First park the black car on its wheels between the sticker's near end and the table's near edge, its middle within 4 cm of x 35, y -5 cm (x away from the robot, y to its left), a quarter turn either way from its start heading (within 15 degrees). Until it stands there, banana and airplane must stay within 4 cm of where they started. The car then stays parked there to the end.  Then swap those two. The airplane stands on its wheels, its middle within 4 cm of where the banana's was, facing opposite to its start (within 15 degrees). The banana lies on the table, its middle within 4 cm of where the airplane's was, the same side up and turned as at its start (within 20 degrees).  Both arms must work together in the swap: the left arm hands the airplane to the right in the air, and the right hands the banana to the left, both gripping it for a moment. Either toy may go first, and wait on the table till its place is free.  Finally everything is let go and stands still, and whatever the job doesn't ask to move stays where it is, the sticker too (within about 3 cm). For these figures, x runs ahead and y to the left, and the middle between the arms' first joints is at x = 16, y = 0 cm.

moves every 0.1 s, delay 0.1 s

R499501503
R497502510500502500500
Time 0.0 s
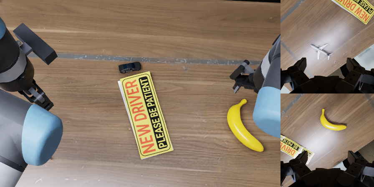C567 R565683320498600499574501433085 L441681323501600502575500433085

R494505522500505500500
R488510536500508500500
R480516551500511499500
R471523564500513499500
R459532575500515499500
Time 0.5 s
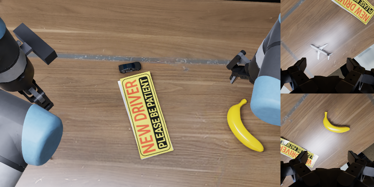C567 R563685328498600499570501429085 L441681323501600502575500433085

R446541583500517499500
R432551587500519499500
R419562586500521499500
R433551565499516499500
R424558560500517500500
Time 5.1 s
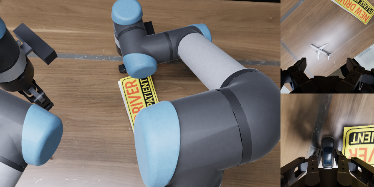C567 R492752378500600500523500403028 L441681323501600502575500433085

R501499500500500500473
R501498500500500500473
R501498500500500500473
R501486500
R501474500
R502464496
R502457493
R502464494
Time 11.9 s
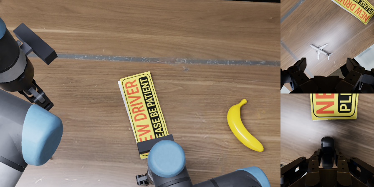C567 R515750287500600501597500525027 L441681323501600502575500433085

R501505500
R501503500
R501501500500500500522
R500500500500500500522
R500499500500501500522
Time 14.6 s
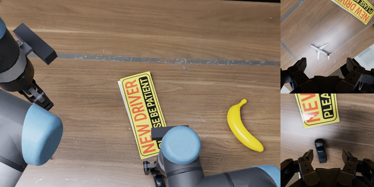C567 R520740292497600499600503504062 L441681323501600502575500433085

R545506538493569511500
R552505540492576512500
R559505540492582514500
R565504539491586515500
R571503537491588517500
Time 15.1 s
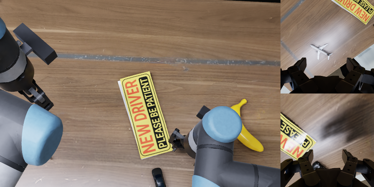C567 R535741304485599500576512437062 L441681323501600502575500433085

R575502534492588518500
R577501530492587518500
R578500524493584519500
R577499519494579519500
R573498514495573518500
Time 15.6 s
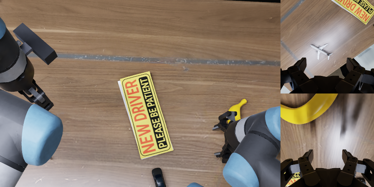C567 R558741314472595514494513401062 L441681323501600502575500433085

R567498509496565517500
R558498505497556515500
R547499502498545513500
R534500500499533509500
R521501500499521506500
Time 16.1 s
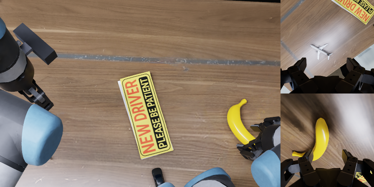C567 R578740316471591530434504425062 L441681323501600502575500433085

R511501499499512504500
R504501499500506502500
R501501499500503502500
hold
R498502500
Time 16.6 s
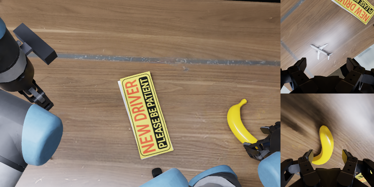C567 R582740316472590534424501435062 L441681323501600502575500433085

R498502500
R498502500
hold
hold
hold
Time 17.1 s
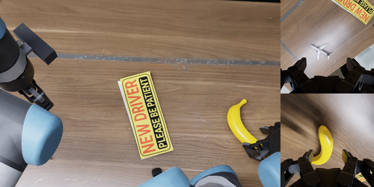C567 R582740316471590534423500436062 L441682323501600502574500433085

L502500501500501500500
L507501503499505499500
L515502506499511497500
L526503510498519495500
L537503515498527493500
L548504518498534490500
L557505521498540488500
L565506522498545486500
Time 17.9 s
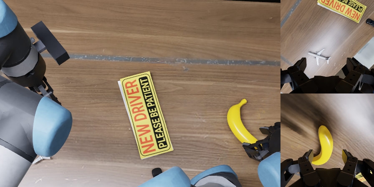C567 R582740316472590534423500436062 L449683325507600499559495419085

L571507522499549485500
L576507521500552483500
L579508520501553482500
L580508518502553481500
L578509516503552480500
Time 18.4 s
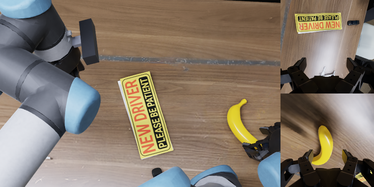C567 R582740316472590534423500436062 L470685331519598490511487401085

L575509514503549480500
L571508512504545481500
L564508509504541482500
L556507507504535484500
L546505505504529487500
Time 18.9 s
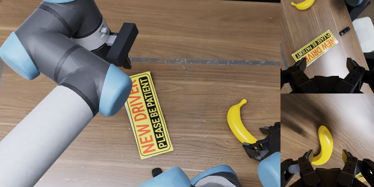C567 R582740316472590534423500436062 L492688333531593479460492409085

L534504504503521490500
L522502503502513493500
L514500502501508496500
L508499502501504498500
L505499501
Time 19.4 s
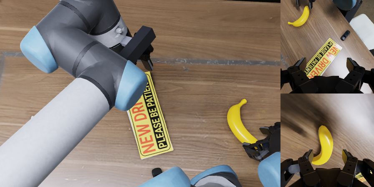C567 R582740316472590534423500436062 L501690334535590474442499419085

L503499501
L502499501
L502499501
hold
hold
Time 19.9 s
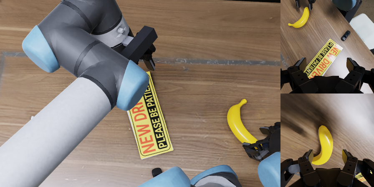C567 R582740316472590534423500436062 L502689334535590474441500420085

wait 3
R498505502
R497511504
R495516506500501499500
R493520507
R492522507
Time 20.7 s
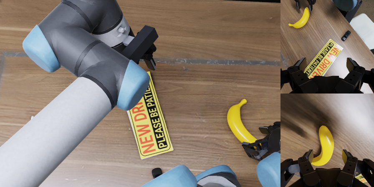C567 R582742317472590534423500436062 L502689334535590474440500420085

R492523507
R491523508
R491523508
R492518506
R494513504
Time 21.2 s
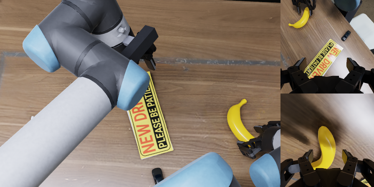C567 R580748319473590534423501436062 L502689334535590474441500420085

R496508501
R497505500
R497503500
R498502499500501501460
R498501499500501501460
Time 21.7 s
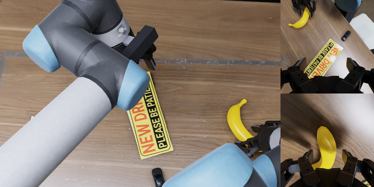C567 R579751320473590534423501436062 L502689334535590474441500420085

R499501499500501501460
R499500500
R500500500500500500460
R501499500500500500461
R501498499499500500466
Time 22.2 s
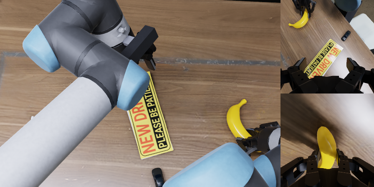C567 R578751320472590534422500437033 L502689334535590474441500420085

R501498499499500500466
R501485500500500499467
R500471500
R486458503500492499490
R471449505500484499490
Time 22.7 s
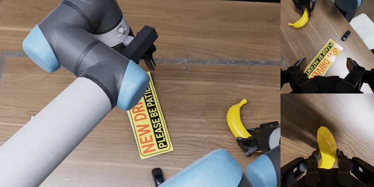C567 R578748320472590534422500437033 L502689334535590474441500420085

R455447507500476499490
R443446508500472500490
R436447508500469500490
R432448508500468500490
R430449508500468499490
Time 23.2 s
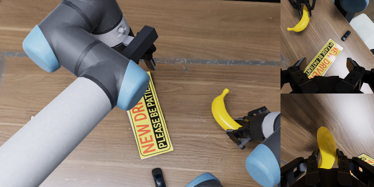C567 R565734322465590527439500421033 L502689334535590474441500420085

R429450508500467499490
R429450509501467499490
R428450509501467500490
R428450509501467500490
R428450509500467500490
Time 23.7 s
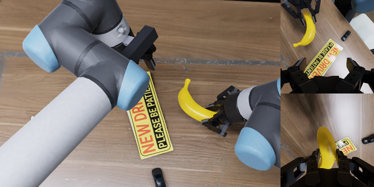C567 R544719326458590514468500405033 L502689334535590474441500420085

R429449509500467500490
R429448509500467500490
R442443507500472500490
R455438505500477500490
R471443503501485499490
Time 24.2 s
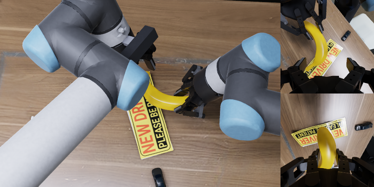C567 R525706329456590501498500400033 L502689334535590474441500420085

R484450501501491499490
R492465501501495499490
R496477500
R498486500
R499492500
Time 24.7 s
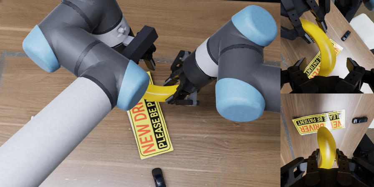C567 R518692330456590495510500401033 L502689334535590474441500420085

R500495500
R500496500
R500497500
R500498500
hold
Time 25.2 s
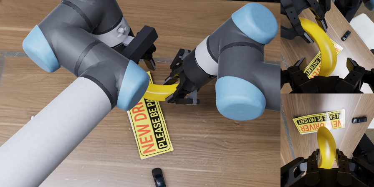C567 R518690330457590495511500401033 L502689334535590474441500420085

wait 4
L500501499
L499501499
L499502498
L499502497
L499502497500499499500
L499502497
L499502497
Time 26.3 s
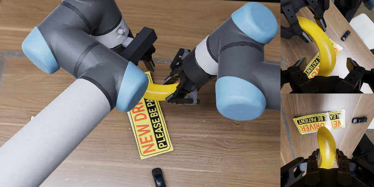C567 R518690330457590495511500401033 L502690334535590474441500419085

L500501498500500499460
L500500499500500499460
L500500499500500500460
hold
L500500500500500500460
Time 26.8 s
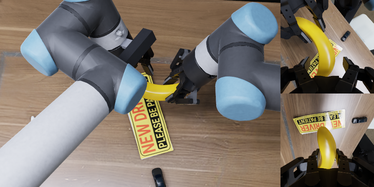C567 R518690330457590495511500401033 L502690333536590474441500419063

L500500500500500500460
L500500500500500500460
L500500500500500500460
L500500500500500500464
L500500500500500500465
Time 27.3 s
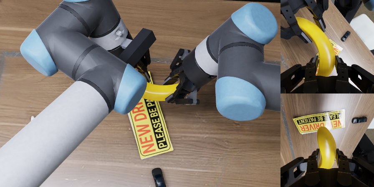C567 R518690330457590495511500401033 L502690333536590474441501419035

L500500500500500500465
hold
R500499500500500500522
R500499500500500500522
R500499500500500500522
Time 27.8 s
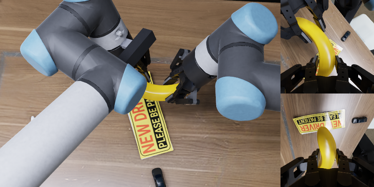C567 R518690330457590495511500401033 L502690333536590474441501419035

R500499500500500500522
R506487501500500500522
R512475502500500500507
R522458497500494497500
R530443491501489493500
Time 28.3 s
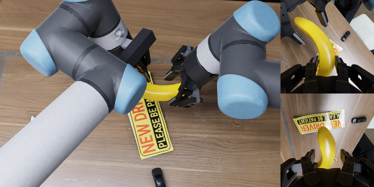C567 R519688330457590495511500401055 L502690333536590474441501419035

R532441485502486491483
R532442481503484490483
R524457484502488492483
R516471489502491495490
R509483493501495497492
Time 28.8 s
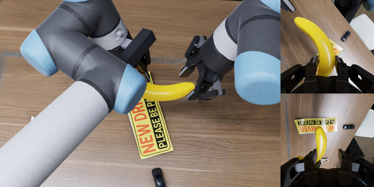C567 R527673326465593491524500403042 L502690333536590474441501419035

R505491496501497499500
R502495498
R501497499
R501498500
hold
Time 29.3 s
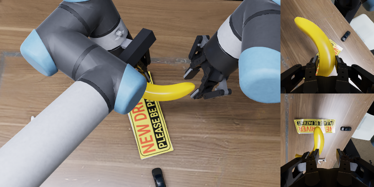C567 R529669325466594490527500404038 L502690333536590474441501419035

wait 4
L499502501
L495506503501502501490
L490513507502505501490
L483521511503509502490
L476530516504514503490
L468538519505518504490
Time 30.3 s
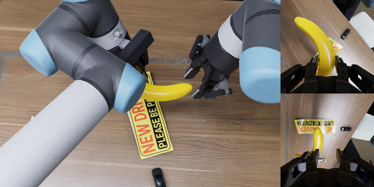C567 R529669325467594491527500404038 L500692334534590474438501421035

L461546522505521505490
L454552522505525505490
L448557522504528505490
L442560521503530505490
L437562519501532505490
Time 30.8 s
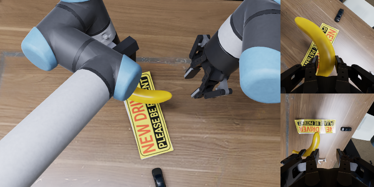C567 R529669325467594491527500404038 L488705341525593473422503438035

L433563516500534504490
L431563512498535503490
L430561508497535502490
L431559504495534501490
L433556501494533501490
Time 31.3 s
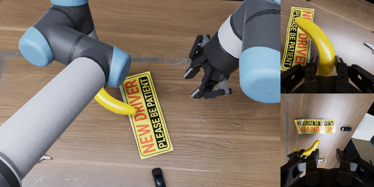C567 R529669325466594491527500404038 L469724347511594467405500468035

L436552498493531500490
L441547496493529499490
L447541494493526498490
L454535494493523498490
L463528494494518498490
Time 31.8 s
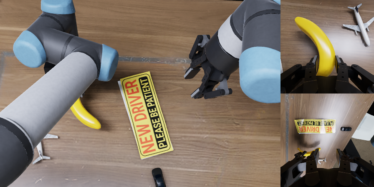C567 R529669325466594491527500404038 L451738347499592460400499499035

L473521495495513499490
L483514496497508499490
L490509497498505500490
L494505498
L497503499
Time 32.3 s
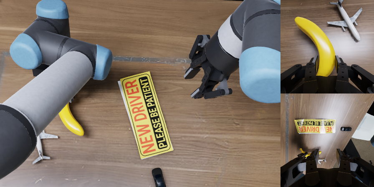C567 R529669325466594491527500404038 L443744346495590457401500513035

L498503500
L499502500
L499502500
hold
hold
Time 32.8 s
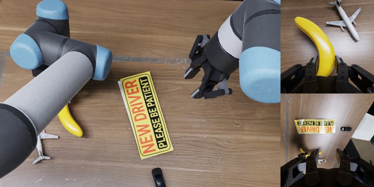C567 R529669325466594491527500404038 L442744346494590456401500514035

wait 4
L500505500
L500511500
L500517500
L500521500
L500519500
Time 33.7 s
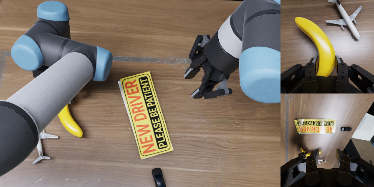C567 R529669325466594491527500404038 L442746346494590456401500514035

L500514500
L500509499
L500505499
L500503499
L500502499500499500522
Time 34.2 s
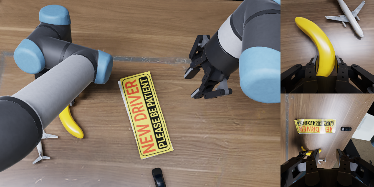C567 R529669325466594491527500404038 L442750346494590456401500514035

L500501499500499500522
L500501499500499500522
L500501499500500500522
L500490504500500500516
L501480509
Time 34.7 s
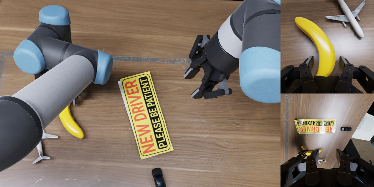C567 R529669325466594491527500404038 L442750346494590456401500513056

L498470512500500500481
L494462514500500499481
L494468511500500499481
L495476508
L497485505
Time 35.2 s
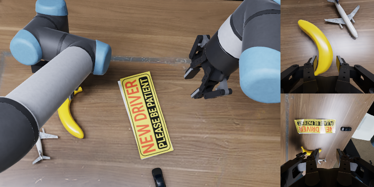C567 R529669325466594491527500404038 L441743349494589456401500513040

L499490504
L500493503
L500495503
L500497502
hold
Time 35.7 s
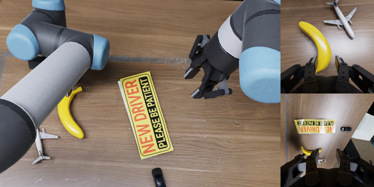C567 R529669325466594491527500404038 L441740350495590456401501513038

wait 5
L500502499
L500502499
L500502499
L500501499
hold
L485500489502492501500
L455500465506474502500
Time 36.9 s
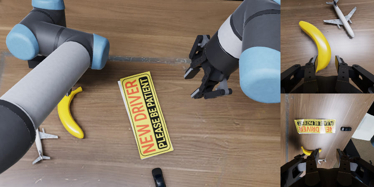C567 R529669325466594491527500404038 L441740350495590456401501513038

L429500440510456502500
L425500432511451502500
L441500444509460501500
L462500462507473501500
L480499479504485500500
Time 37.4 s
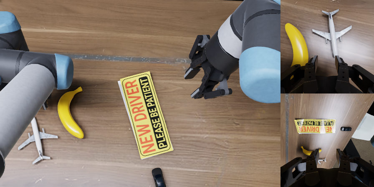C567 R529669325466594491527500404038 L423741336508593464403499477038

L491499490502493500500
L496499496501497500500
L499498498
hold
hold
